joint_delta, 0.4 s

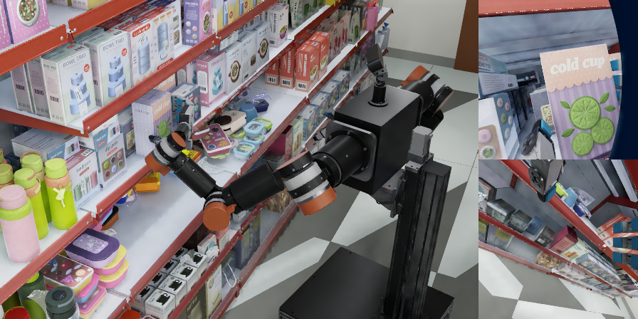R joints 115 -87 20 36 -64 -105 -14, 566 -491 -278, 69 14 -71, -15 99 5, 141, tips -102 -34 150, -164 -200 127, -135 -219 125, -105 -237 123. L joints -138 -58 -106 79 -88 -93 -40, 705 470 127, 89 46 2, 43 -84 33, 145, tips -104 35 147, -157 205 127, -127 222 126, -95 234 127. Torso joints 490. Base. Head 30 30. Camera -807 1922 1256, 52 -67 -52, -79 -61 0

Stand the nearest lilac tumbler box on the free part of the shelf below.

Ri500500500 L467493519420516507554499i500500500m500500500r500500500 B500500500
